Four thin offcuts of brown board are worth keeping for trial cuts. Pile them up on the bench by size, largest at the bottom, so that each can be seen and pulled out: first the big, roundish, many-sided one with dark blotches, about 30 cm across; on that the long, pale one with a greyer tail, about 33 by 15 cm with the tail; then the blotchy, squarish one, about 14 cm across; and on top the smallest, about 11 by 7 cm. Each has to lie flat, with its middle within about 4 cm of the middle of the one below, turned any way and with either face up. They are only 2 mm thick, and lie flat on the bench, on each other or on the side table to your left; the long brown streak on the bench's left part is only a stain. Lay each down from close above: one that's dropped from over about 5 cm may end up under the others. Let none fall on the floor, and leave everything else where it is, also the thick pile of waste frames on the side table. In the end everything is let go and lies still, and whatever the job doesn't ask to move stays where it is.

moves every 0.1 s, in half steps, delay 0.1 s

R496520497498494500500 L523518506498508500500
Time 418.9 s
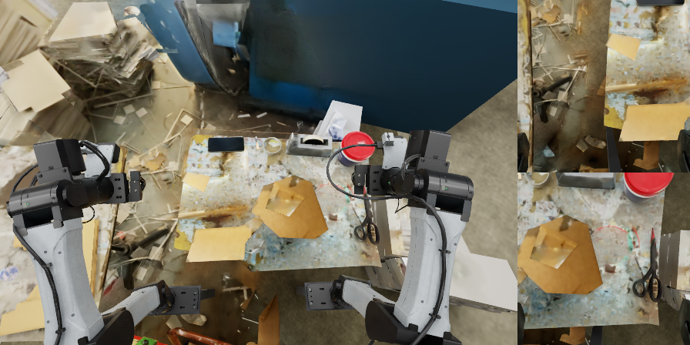C567 R575656316497588547600503500098 L415656311499589546600499504098

R494538497498486500500 L547538510496516501500
R491550494496482499500 L561548512494522501500
R487550494500478500493 L563546512498522502495
R486544498504476501493 L560538516502520500495
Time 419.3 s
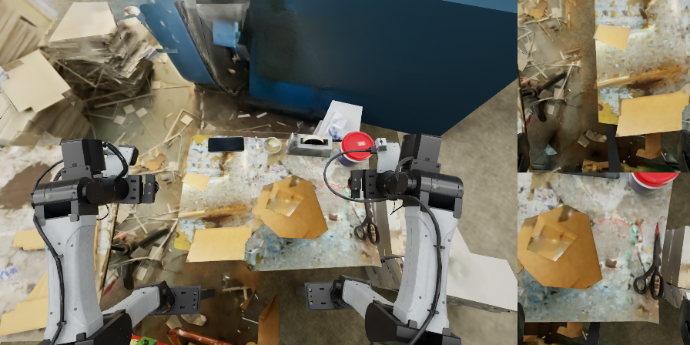C567 R574664315495590543600503505097 L423663313504591541600498493097

R486542498506476501500 L558536515502520500500
R486542500506474501500 L562538518502520500500
R486544500506474501500 L564540518502522500500
R486544500504474501500 L562542518502520498500
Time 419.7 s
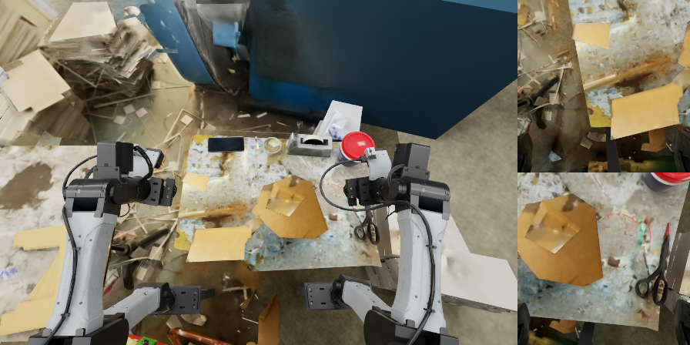C567 R572672314490591541599503516092 L433671314509592539598499480094

R486544500506474501493 L562544520500520498495
R486544500506474501493 L563548522500520498495
R486544498506476501500 L563550522500522498500
R486544498506474503500 L565552523500522498500
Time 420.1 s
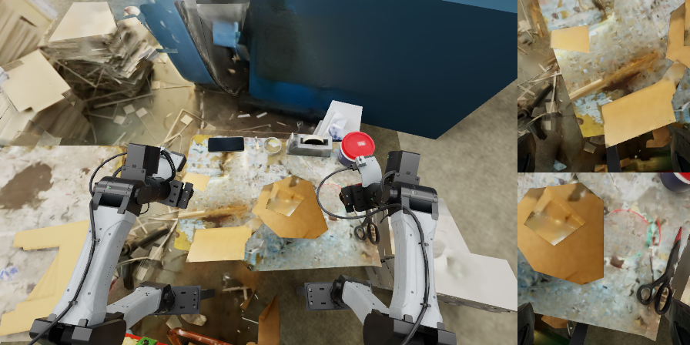C567 R570683313486591538596503528086 L445680317515592536594498465090

R486546500506474503500 L567550523500524498500
R486544500506476503500 L567548523501524496500
R484544499508474503493 L570550521501526496494
R484546497508474503493 L572550520501526494494
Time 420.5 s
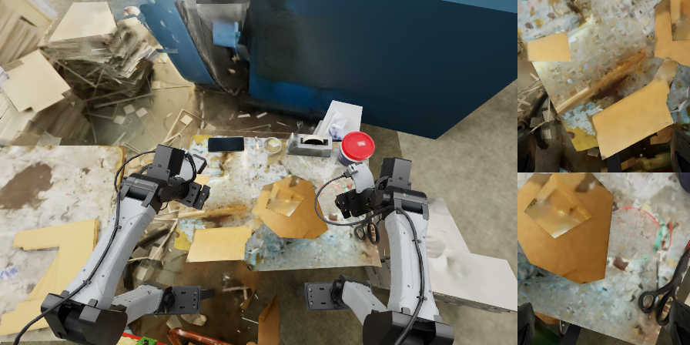C567 R569690313482591537593504537084 L454688319518593533590498456088

R486546498508474503500 L572548518501528494500
R484546497507474505495 L576550518501528492500
R484546499507474505500 L576550518503530492500
R484546499505476505500 L576550516503530492500
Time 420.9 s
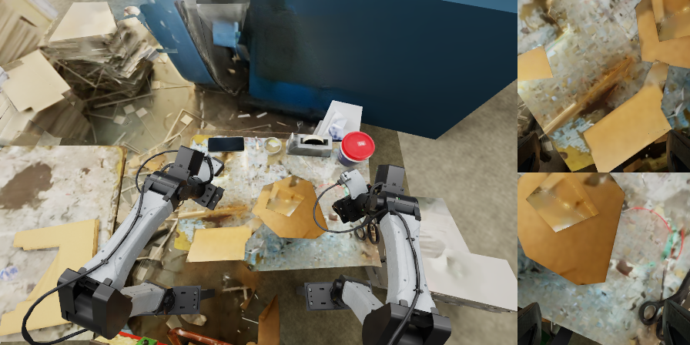C567 R568699312477591535588503547076 L464696322523593530584497445084

R484552499503474505500 L576550516503530492495
R484554497503474507500 L578550517504530490495
R485554495503476507500 L576548516502530490500
R483554495505476507493 L577550514502532490500
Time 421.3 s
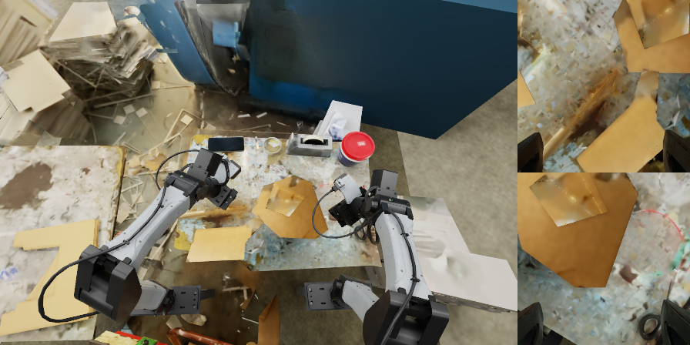C567 R566707312473590533582504557075 L475705325528592527575496434080

R482554497507474507493 L581552515504532490500
R482552497505474507500 L579546515504532490500
R482552497505474507500 L582544517506532489494
R482552497507474507500 L584542520506532487494
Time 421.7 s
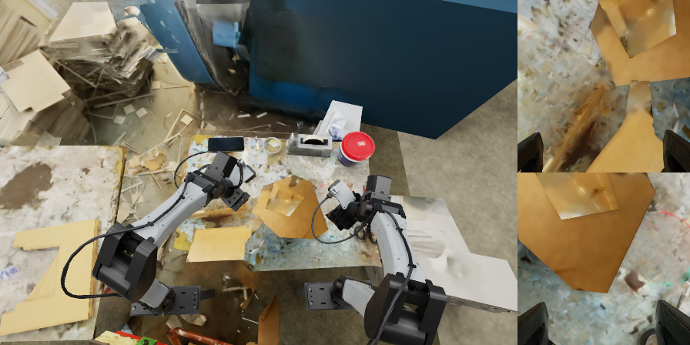C567 R565717311468590530574504567069 L486717326534592521564494423077

R483552495507476507500 L583534523508530487500
R483552493507476509494 L589532526508532485500
R483552495507476509494 L591532527510532485500
R483550495507476509500 L587532524508530485500
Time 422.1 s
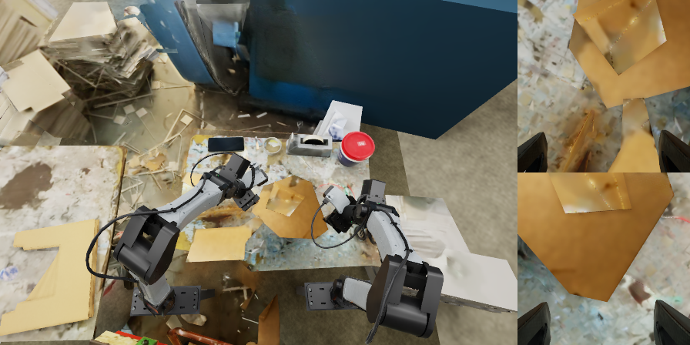C567 R564725310464589529568504574065 L495724329538591518555494416074

R481552493507476509500 L586536520508532485500
R481552493509474509500 L588536518508532485500
R481552493507476509500 L586536518508532485500
R481552493507476509500 L586538518508532485500
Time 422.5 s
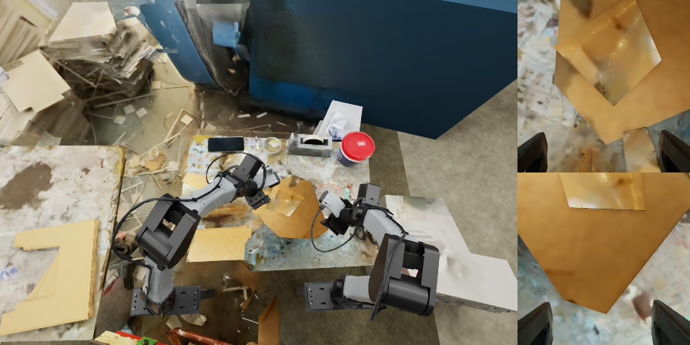C567 R562734310460588526559503581063 L506732332544588516543495410074

R481550493509476509500 L585538516508532485500
R481546491509478509500 L581536515508530485500
R483532491507482509500 L562522508506524487500
R483524493507486509500 L556516505506520487500
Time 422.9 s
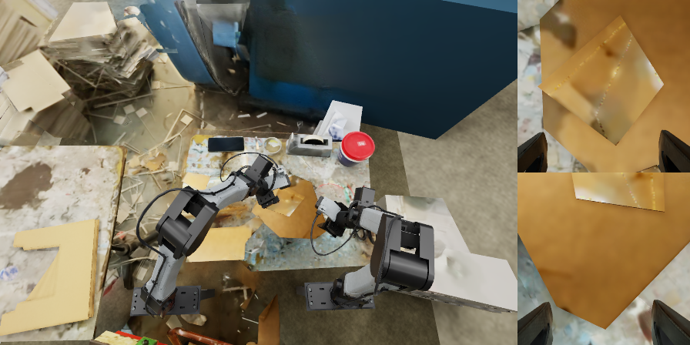C567 R561743309456587524550501586063 L517740334549586513531497405074

R485522494505486509500 L550512506504518488500
R484524487502488511500 L551514508504518488500
R482522485500490510500 L546516503502518490500
R484516485500492510500 L537516498501516492500
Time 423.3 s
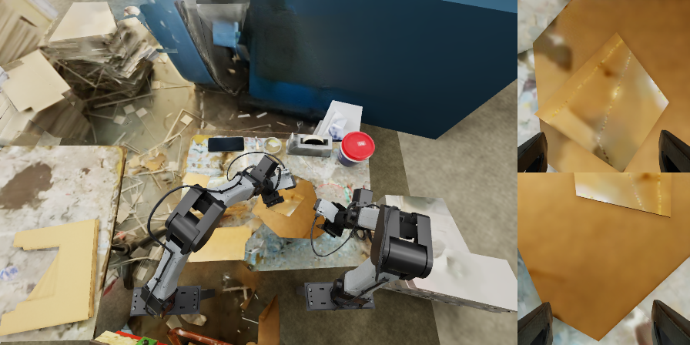C567 R560747310454585525545498589063 L522743336553584512525499403074

R484514485498492510500 L533512497501514492500
R484512483496492510500 L533510497501514492500
R485512481496494510500 L533508497501512492500
R484512483496494510500 L533508497499512492500
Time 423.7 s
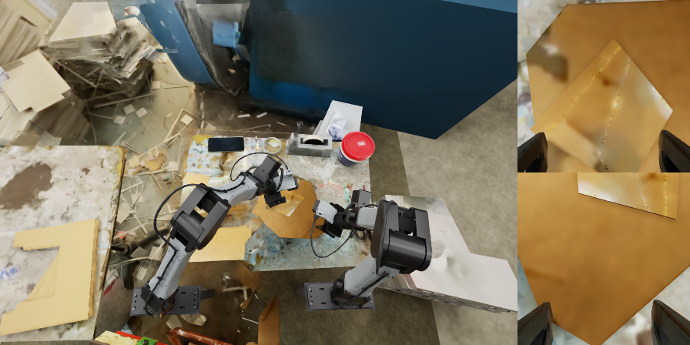C567 R560749310453585524542497591063 L525746337554583511521500402074

R484510483496494510500 L531508497499512492500
R485508481494496511500 L525506496499510494500
R486502484494498509500 L519504495499510494500
R486500484494498509500 L517500493499508496500
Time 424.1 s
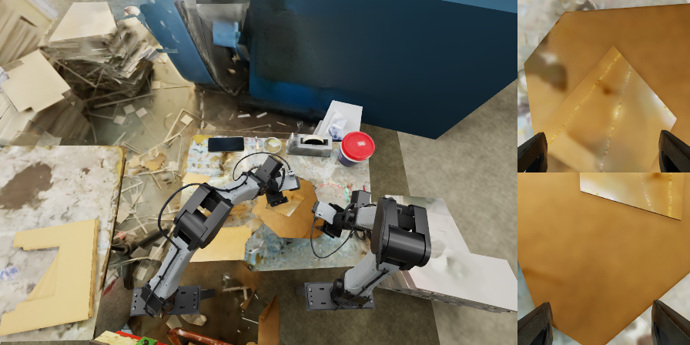C567 R559750310453585524540496592063 L527747337555583511519500402074

R486500484494498509500 L517500493497508495500
R486500484494498509500 L517500495497508495500
R488502484494500509500 L515502492497506495500
R490502484495500507500 L510504489496506497500
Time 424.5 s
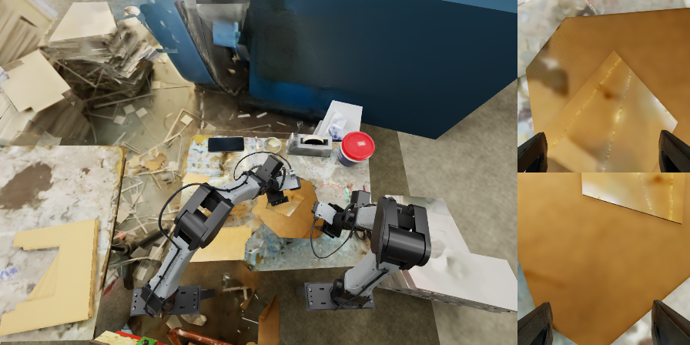C567 R559750310451584524540497592063 L528746338556582511518501402074

R494502487495500505500 L504506488
R496500489 L501504494
R499500494 L498502498
hold
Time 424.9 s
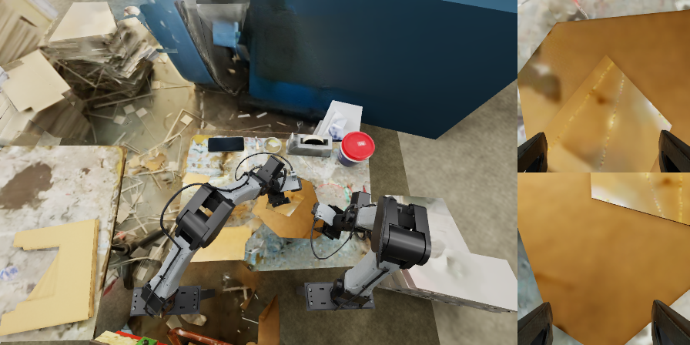C567 R558750308449583522540500592063 L529747336557581508515499401074

hold
hold
hold
R500518502 L526512504
R500536502498500500500 L550524506
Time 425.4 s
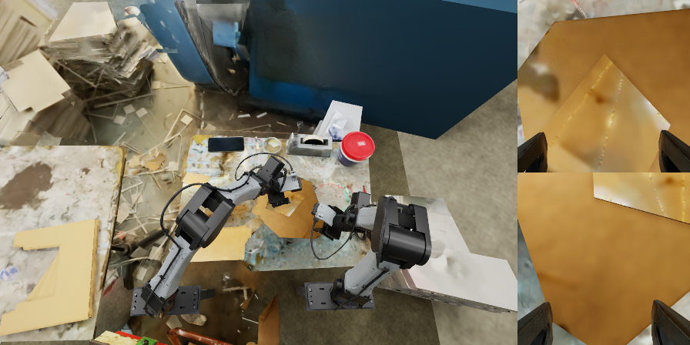C567 R558751308448583522540501592063 L530747337557581508515499401074

R500550502 L570536505
R501550508 L571544497
R505532519509500497500 L543534497497494504500
R506522523509500495500 L522540503497490504500
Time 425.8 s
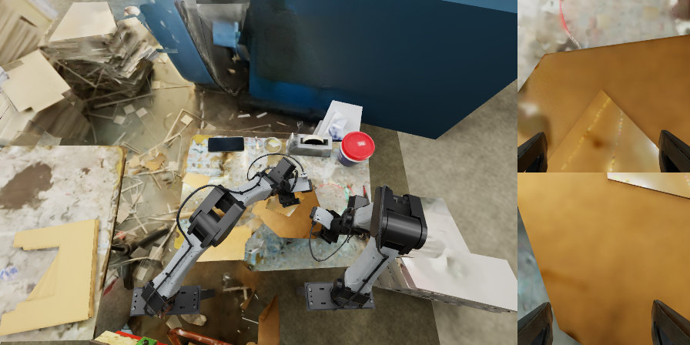C567 R557758305447583518540506592063 L541752337559580506511499401074

R506516523509500495500 L507542509499490504500
R505518521509500497500 L508546513501490504500
R505514519507500497500 L506536513501490504500
R505512521507500497500 L501528516504490503500
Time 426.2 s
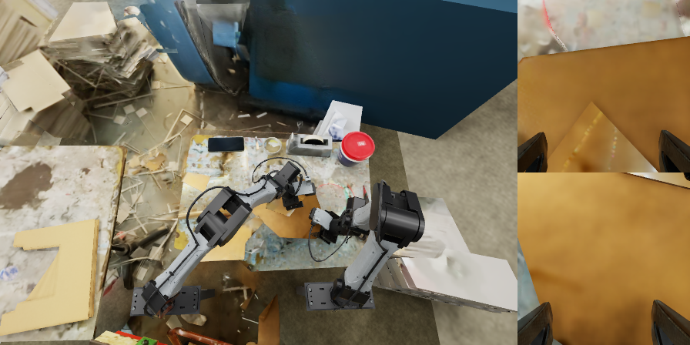C567 R557762305447583518540505592063 L544758336558581505512497401074

R506510523509500497500 L504520515504492501500
R505510521507500497500 L504516515506494499500
R505510519507500497500 L504516515504494499500
R505510519507500497500 L502516512504494499500
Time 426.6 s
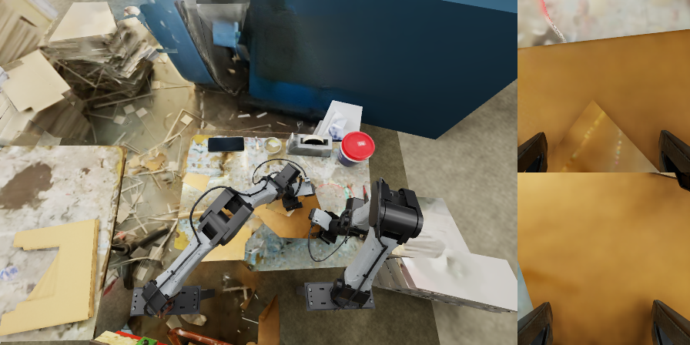C567 R557763306447583519540504592063 L544762336557582505513497401074

R505512519507500497500 L502514512504494499500
R505512519507500497500 L502512512504494499500
R503510519 L502514512504494499500
R505510519 L502516512504494499500
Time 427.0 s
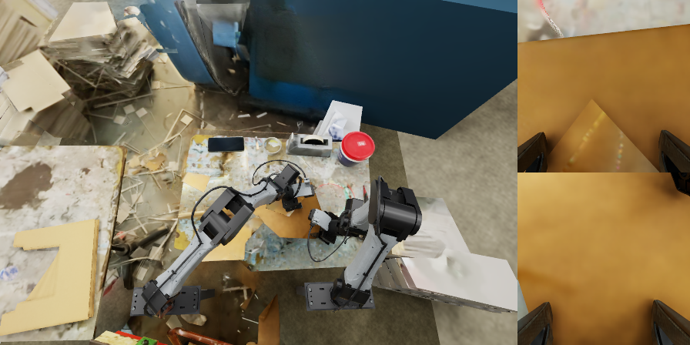C567 R557765306447583519540504592063 L544764336557582505513497401074

R505510517 L502512512504494499500
R508508515 L502508512504494501500
R508508515 L498508510504494501500
R508508515 L499508508502494500500
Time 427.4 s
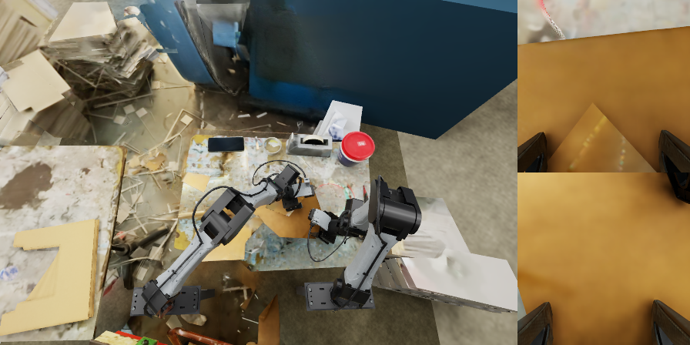C567 R557765306446582520540503592063 L544765336558581506513498401074

R508508513 L497508508502494502500
R508508513 L497508508502494502500
R508508513 L497508508502494502500
R508506513503500494500 L497508506502494502500
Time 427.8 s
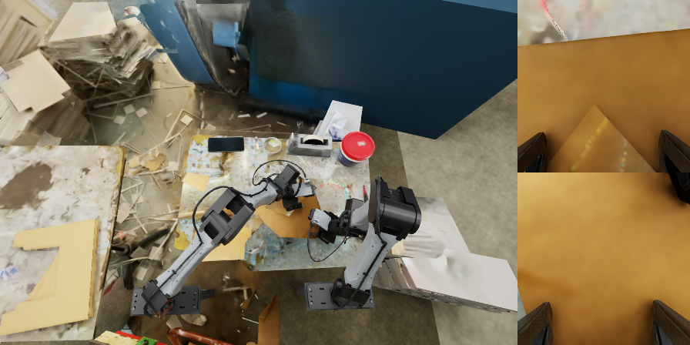C567 R557765306446582520540503592063 L544765337558581507514498401074

R510506514501500494500 L497506504
R510506514501500494500 L496506501
R510508512501502494500 L496506497
R511508510501502492500 L496506497
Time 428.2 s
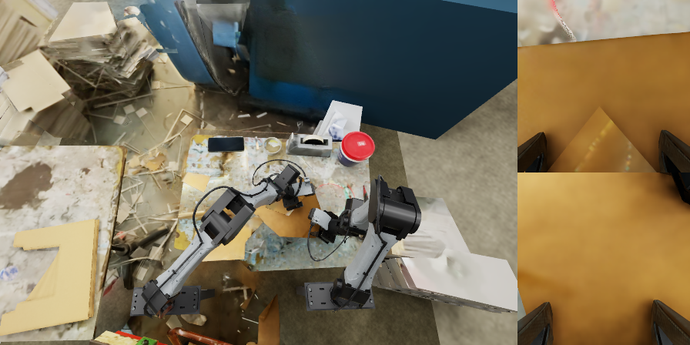C567 R557765307446581520540503592063 L545765338558581509516499401074

R511508510501502492500 L497506495
R511506510501500492500 L497506495
R511506510501500492500 L497506495
R511506510501500492500 L497506495
R511506510501500492500 L497504495
R509506509503500494500 L497504495
R509506509503500494500 L497504495
R509506509503500494500 L497504495
R509506508 L497504495
R507504507 L497504495
R509504508 L497504495
R509504508 L496504497
R507504507 L497504495
R509504508 L497504495
R509504508 L497504495
R509504508 L496504497
R507504507 L497504495
R509504508 L496508497
R509504508 L496510497
R507504507 L496510497
R507504507 L496510497
R509504508 L496510497
R509504508 L496510497
R509504508 L496510497
R509504508 L496510497
R509504508 L496508497
R509504508 L497508495
R507504507 L496508497
R507504507 L496508497
R509504508 L498508498
R509504508 L498508498
R507504507 L498506498
R507504507 L498506498
R509504508 L498506498
R509504508 L498506498
R507504507 L498506498
R507504507 L498506498
R509508508 L482508497
R509510508 L466508495
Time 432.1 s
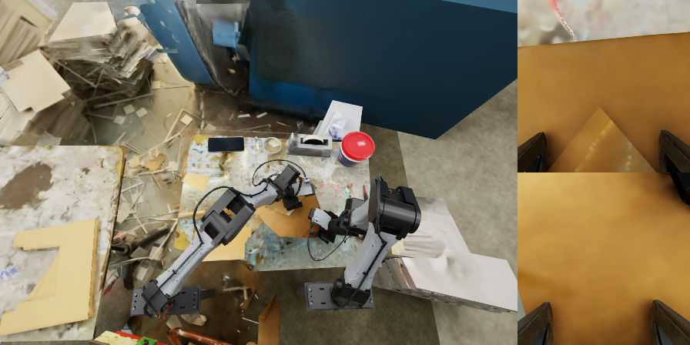C567 R557765307446581520540503592063 L545765338558581510516500401074

R507510507 L449508500500496500500
R509510506501500494500 L437508502497492504500
R509510506501502494500 L421508510494486509500
R509510506499502494500 L410508520494478513500
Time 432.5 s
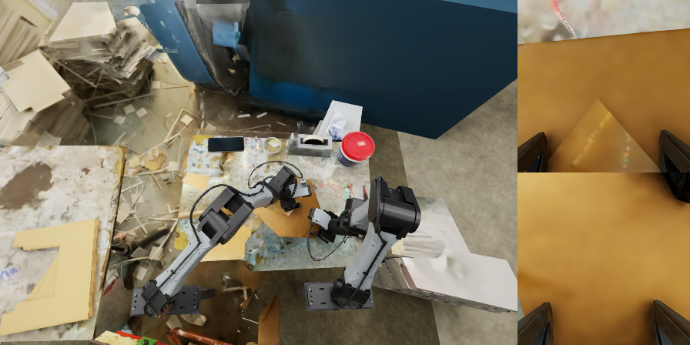C567 R556765307445581521539503592063 L543765338563577511516501401074

R510510504499502494500 L401508527494472515500
R510510504499502492500 L394508532494468515500
R510510504499502492500 L391508533494466515500
R510510504499502492500 L389508533494464515500
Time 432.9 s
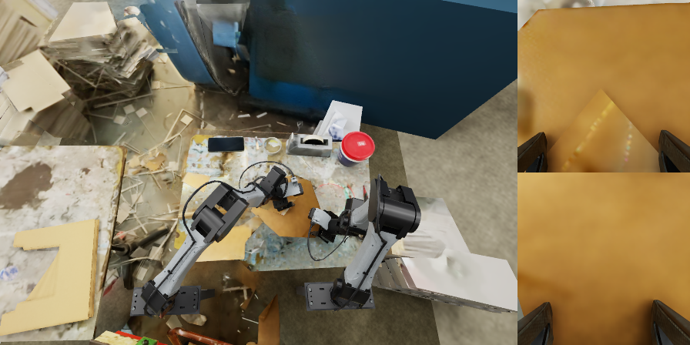C567 R556765308445581521539503592063 L534765339564576514522500402074

R510510502499502492500 L390508531493464517500
R510510502499502492500 L390508529493464517500
R510510502499502492500 L389510525494466515500
R510510502497502491500 L387512520494466515500
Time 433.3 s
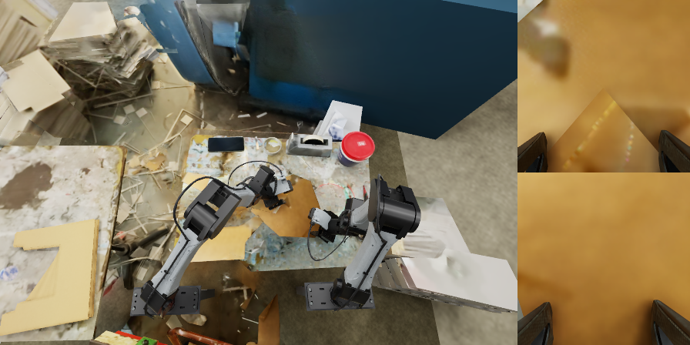C567 R556765308445581521539503592063 L524765342562576520531500405074

R510510502497502491500 L388512515494470515500
R510510502497502491500 L391512511493474517500
R510510502497502491500 L392512505493480517500
R510510502497502491500 L392510501493484517500
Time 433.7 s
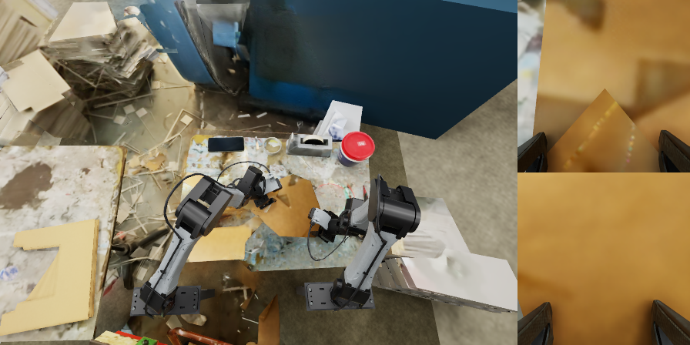C567 R556765308445581522539502592063 L514765343561575525539499408074

R510510502497502491500 L392512493493488517500
R510510502497502491500 L396510489493492517500
R510510502497502491500 L419510489495496517500
R512510502497502491500 L427510486493496517500
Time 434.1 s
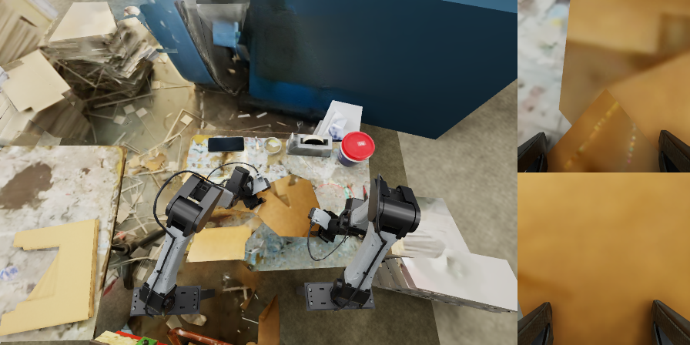C567 R556765308445580522539502592063 L502765343560576526542498409074

R510510502497502491500 L432510483493496517500
R512510502497502491500 L430510481493496517500
R512510502499502492500 L434510481493494517500
R512510502499502492500 L440508484493494517500
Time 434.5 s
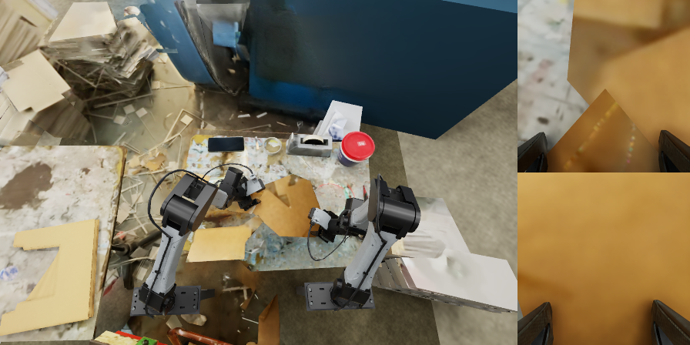C567 R556765308445580522539502592063 L497765342560576526541498409074

R512510502497502491500 L444508485493492517500
R510510500497502491500 L444508485493492517500
R510510500497502491500 L446508485493490517500
R510510502497502491500 L448508486494490515500
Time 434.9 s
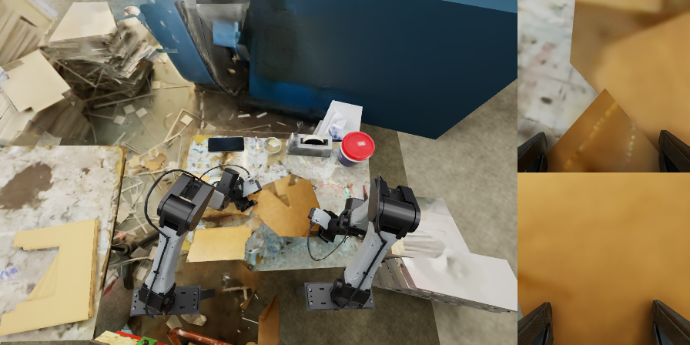C567 R556765308445580522539502592063 L495765340559576526542499409074

R510510500497502491500 L448508486494490515500
R510510500497502491500 L453508488494490515500
R510510500497502491500 L457508489494490515500
R510510500497502491500 L461508492494492515500
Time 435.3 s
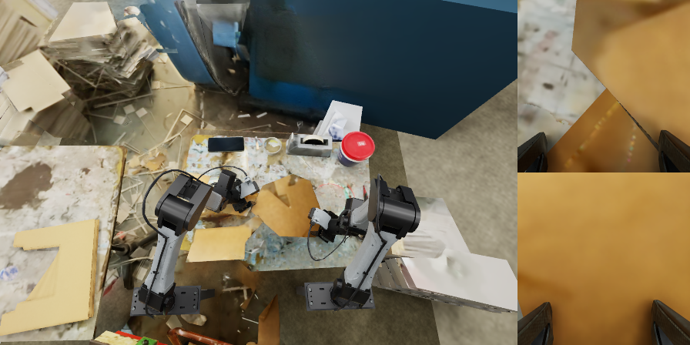C567 R556765308445580522539502592063 L493765340559576527543499410074

R510510500497502491500 L461508492491492517500
R510510500497502491500 L461508492491492517500
R510510500497502491500 L461508492491492517500
R510510500497502491500 L465508492494492515500
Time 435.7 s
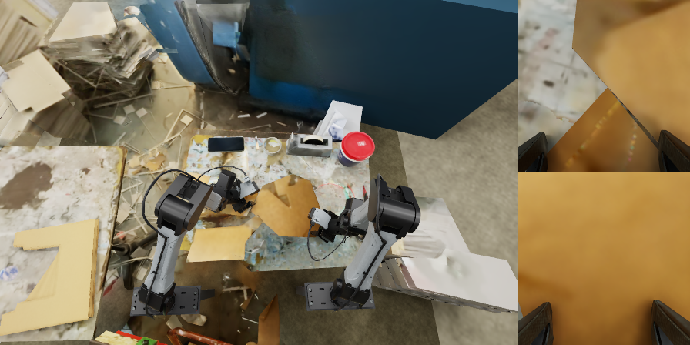C567 R556765308445580522539502592063 L492765340559576527543499410074

R510510500497502491500 L467508493494492515500
R510510500497502491500 L469508493494492515500
R510510500497502491500 L473508494494494513500
R510510500497502491500 L481506495494496509500
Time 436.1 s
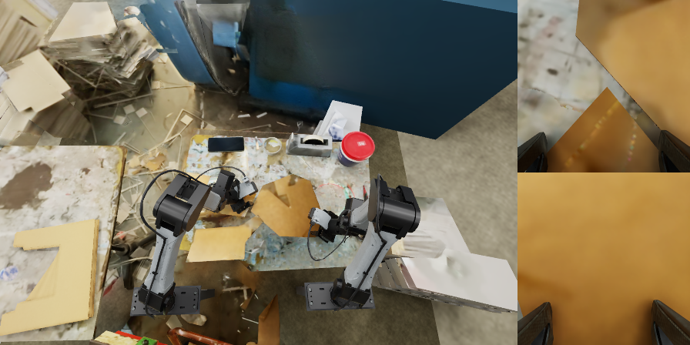C567 R556765308445580522539502592063 L490766339556578528544500410074

R510510500497502491500 L486506496495496505500
R510510500497502491500 L490506496495498503500
R510510500497502491500 L493506495
R510510500497502491500 L495506495
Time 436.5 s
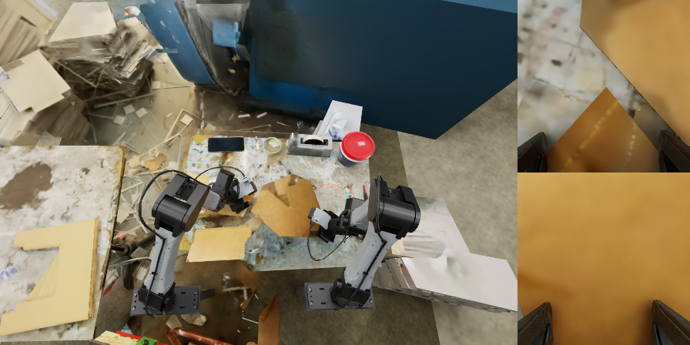C567 R556765308445580522539502592063 L489766339554580527545501411074

R510510500497502491500 L494506497
R510510500497502491500 L495506495
R510510500497502491500 L495506495
R510510500497502491500 L495506495
R510510500497502491500 L494506497
R510510500497502491500 L495506495
R510510500497502491500 L497506495
R510510500497502491500 L497506495
R504482501497500491500 L487506492496494501500
R496456499498500489500 L480506489496492501500
R482436501503488480500 L466506482496486501500
R464424496506478477500 L461506480498484500500
R439438488504470474500 L457506477498482498500
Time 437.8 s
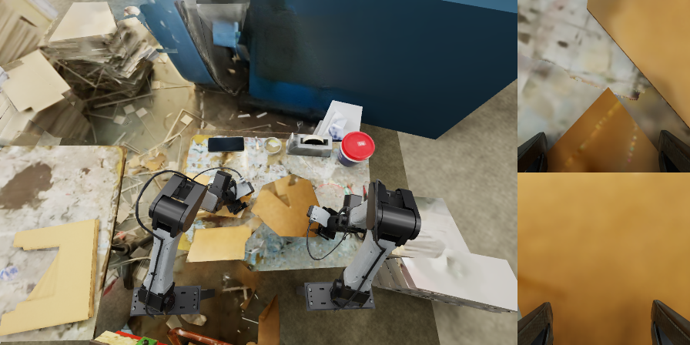C567 R555760311451584523535495594063 L485766338551581529549501413074

R428458480500468472500 L457504477500482498500
R423478475499470471505 L455504479500486498500
R427486478499472469505 L455504479500488498500
R429488487501472470505 L455504481500496498500
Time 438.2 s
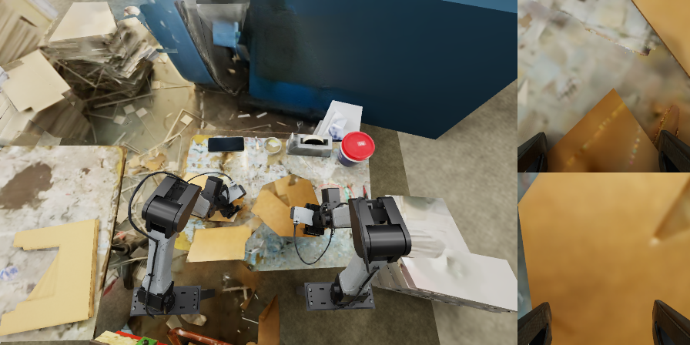C567 R542753310460590517511487598066 L477766335549581534556500417074

R431486499505472470500 L455504481
R429482511507470471500 L454504483498508498500
R430484509505470470500 L454504483498514498500
R431488501501468470500 L452504482498518498500
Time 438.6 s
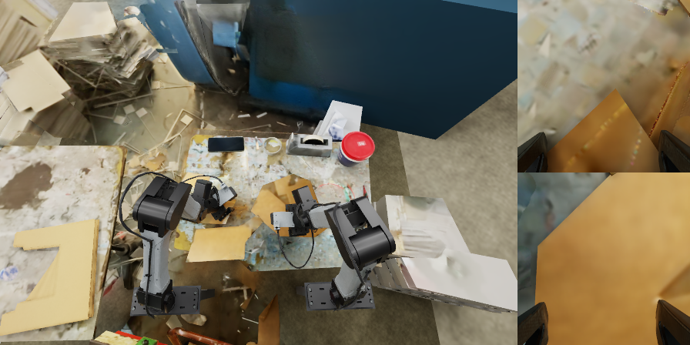C567 R528752310471595513488483598069 L468766333548580535558500419074

R435496492497468467500 L453506476498522500500
R438498484493466467505 L455506477496524499500
R440496484493464467505 L455506477496526501500
R439494486491462466500 L456504481496528501500
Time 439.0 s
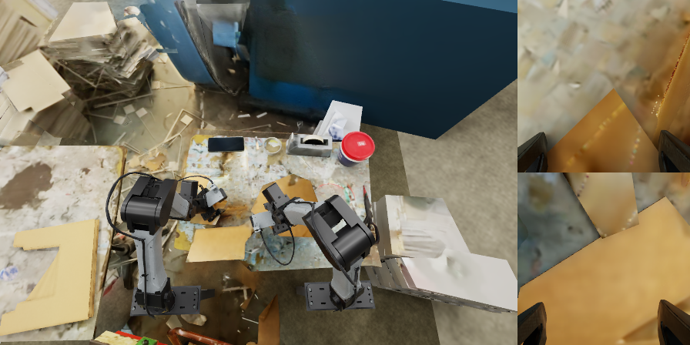C567 R513751312482598511466483593072 L459766332551580532553500415074

R442494485489460466500 L454506483496528501500
R442494483487458466500 L454506485496528499500
R447492479485456465500 L452504484498528500500
R476494476486470473500 L456506487498528500500
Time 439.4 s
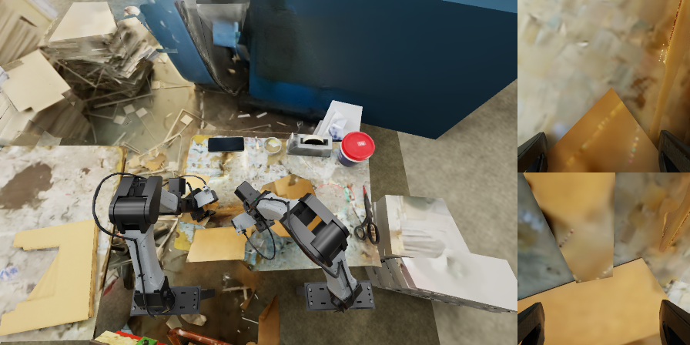C567 R496751314495600508444491582073 L449766330554581524541500409074

R504494474489482480500 L459506489498530500500
R527496472488492486500 L466506495500528498500
R526496480492496489500 L470506497502524498500
R517496484493496493500 L478506498502518498500
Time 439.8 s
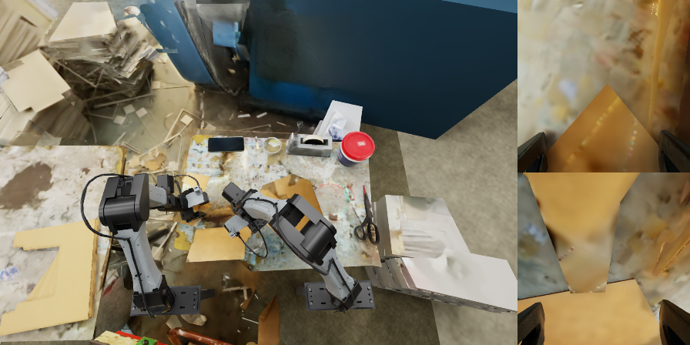C567 R495751312500600505438496578073 L443766329557581517531498405074

R514496486495496495500 L483508503504514501500
R510496489494498497500 L491502507504510501514
R505496493 L496498510504506501514
R503496494 L502474514506502501508
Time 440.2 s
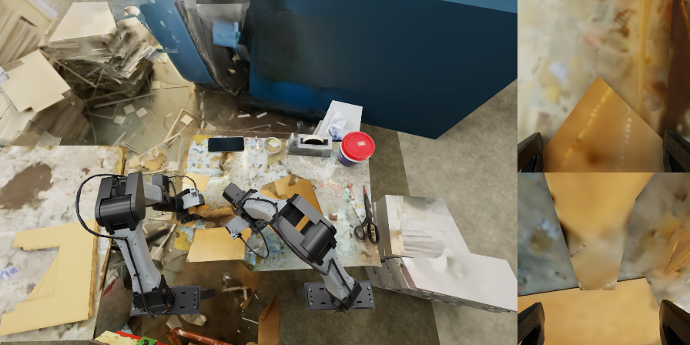C567 R496751311503600503437500577073 L441765326559580511524495403087

R500496498 L506450523508498503500
R498496500 L502424523504488499500
R498496500 L503398531506482489500
R498496500 L482400548513472480493
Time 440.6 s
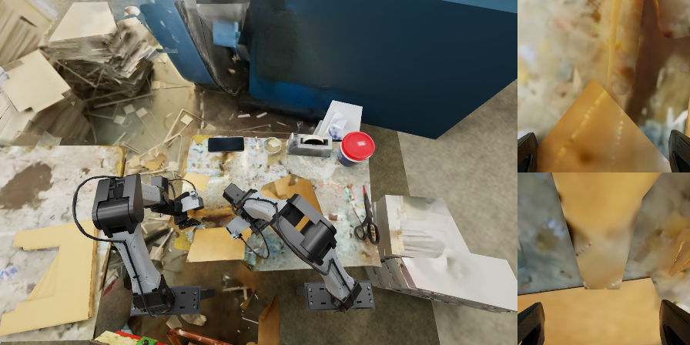C567 R497751310504600502437501577073 L439763320554584504527487405087

R498496502 L457414554517464472493
R498496502 L442440543513460468491
R498496502 L441454539512462463495
R498496502 L447462540514464462493
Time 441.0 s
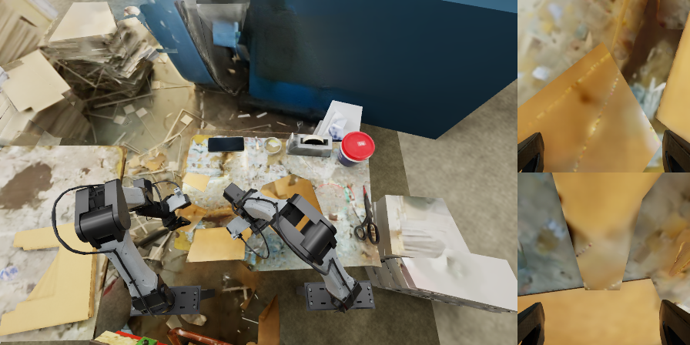C567 R497751310503600502437501577073 L428757317556582508546477414078

R498496502 L444472544514466462495
R498496502 L440476547514466462492
R500496502 L433476550516466464495
L435474550518468466495
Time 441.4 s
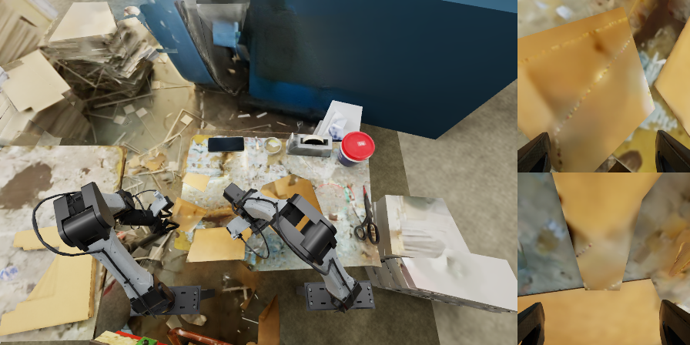C567 R497751310503600502437501578073 L417758312565575512559461430069

L441472549519472471500
L452472549520478475500
L469470556525486484500
L473472556527488486500
